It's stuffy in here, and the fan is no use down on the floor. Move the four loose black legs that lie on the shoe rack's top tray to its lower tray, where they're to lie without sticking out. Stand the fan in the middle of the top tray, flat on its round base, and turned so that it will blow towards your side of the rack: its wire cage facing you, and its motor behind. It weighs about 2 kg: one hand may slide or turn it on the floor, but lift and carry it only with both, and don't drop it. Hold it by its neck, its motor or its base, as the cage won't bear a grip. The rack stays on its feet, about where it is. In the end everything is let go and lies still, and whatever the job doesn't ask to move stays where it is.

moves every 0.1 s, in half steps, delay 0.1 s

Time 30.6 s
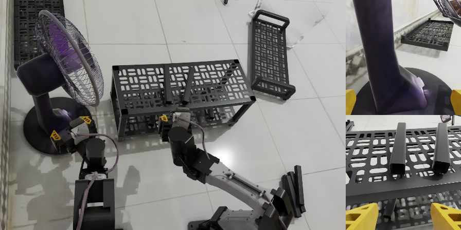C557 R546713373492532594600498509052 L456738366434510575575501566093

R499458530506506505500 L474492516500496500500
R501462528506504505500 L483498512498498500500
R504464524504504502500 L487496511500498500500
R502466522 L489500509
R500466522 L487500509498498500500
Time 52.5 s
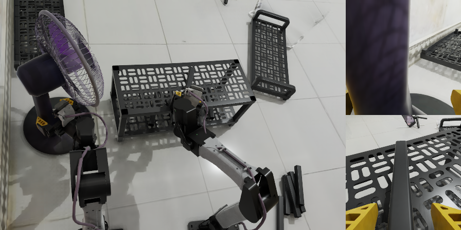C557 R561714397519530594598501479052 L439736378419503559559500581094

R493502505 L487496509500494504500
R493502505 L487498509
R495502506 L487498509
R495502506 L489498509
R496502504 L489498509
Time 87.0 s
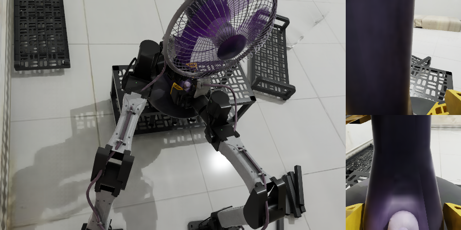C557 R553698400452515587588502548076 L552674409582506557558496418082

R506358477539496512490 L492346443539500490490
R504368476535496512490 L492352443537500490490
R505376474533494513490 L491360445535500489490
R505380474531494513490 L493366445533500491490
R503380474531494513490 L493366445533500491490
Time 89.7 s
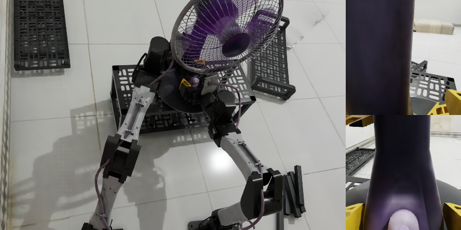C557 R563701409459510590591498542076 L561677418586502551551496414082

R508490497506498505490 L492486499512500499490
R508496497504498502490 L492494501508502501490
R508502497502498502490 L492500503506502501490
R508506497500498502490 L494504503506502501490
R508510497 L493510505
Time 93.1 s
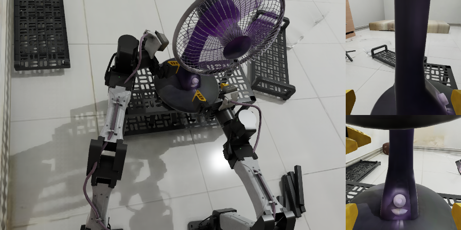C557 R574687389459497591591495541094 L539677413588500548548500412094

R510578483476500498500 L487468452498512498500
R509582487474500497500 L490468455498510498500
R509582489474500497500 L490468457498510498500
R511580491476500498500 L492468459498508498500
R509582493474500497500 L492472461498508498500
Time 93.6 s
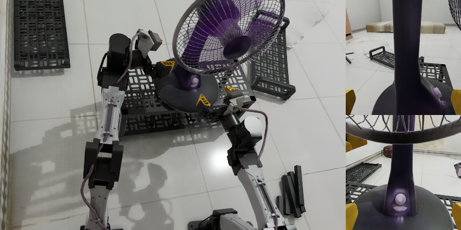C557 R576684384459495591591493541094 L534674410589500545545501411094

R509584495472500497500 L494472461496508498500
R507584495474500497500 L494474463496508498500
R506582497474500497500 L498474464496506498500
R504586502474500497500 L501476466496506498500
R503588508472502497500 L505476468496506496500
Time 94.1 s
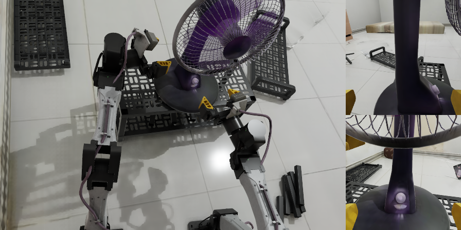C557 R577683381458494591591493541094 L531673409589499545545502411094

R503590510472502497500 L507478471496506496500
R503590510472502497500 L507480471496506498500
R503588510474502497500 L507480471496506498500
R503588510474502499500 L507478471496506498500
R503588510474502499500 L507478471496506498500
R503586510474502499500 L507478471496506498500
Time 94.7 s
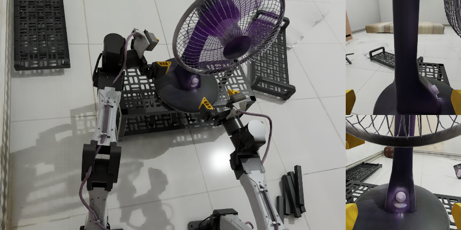C557 R577683380458495591591493542094 L531673408590499544544502410094

R503586510474502499500 L507476471496506498500
R503586510474502499500 L507478471496506498500
R503584510474502499500 L507476471498506498500
R503584510474502499500 L507476471498506498500
R503584510474502499500 L507476471498506498500
R503584510474502499500 L507476471498506498500
R503584510474502499500 L507476471498506498500
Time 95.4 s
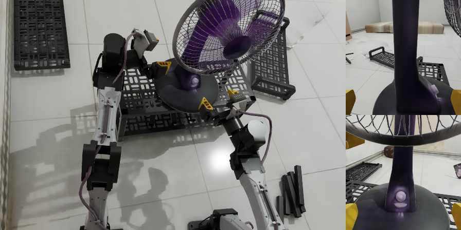C557 R577684380458496591591493542094 L531673408590499544544501410094

R503570510478502500500 L507480475
R501546508486502501500 L504488484
R501528506492500501500 L503500494
R501524506492500501500 L502508502494500499500
R501520506492500501500 L502510504
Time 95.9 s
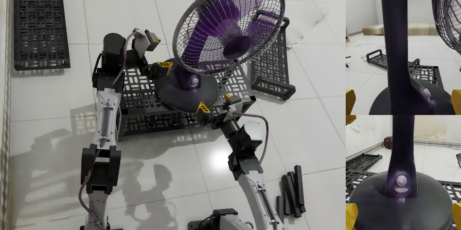C557 R577691381458502591591495542094 L531669404591498542542502409094

R499520506494500501500 L502508502
R499518506494500501500 L502506502
R499518506494500501500 L502506502
R499518506494500501500 L502506502
R499518506494500501500 L502506504
R499518506494500501500 L502506502
R500516504494500501500 L502504502
R500512502 L502506504
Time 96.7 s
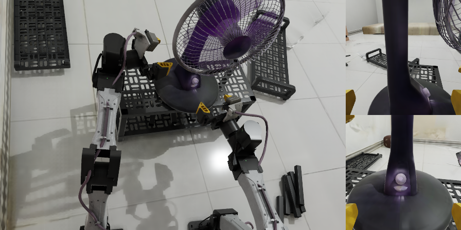C557 R577693381458504591591496542094 L531670404591499542542501409094

R500508502 L502504502
R500506502 L502504502
R500506500 L502504502
R500506500 L502504502
R500506500 L502504502
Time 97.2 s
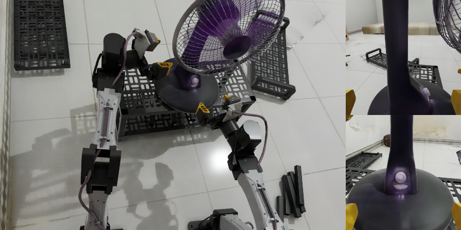C557 R577693381458504591591496542094 L531670404591499542542501409094

R500504500 L502504502
L502504502
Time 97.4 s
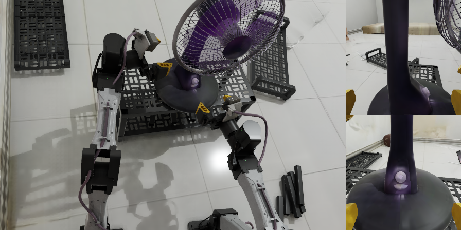C557 R577693381458504591591496542094 L531670404591499542542501409094

done
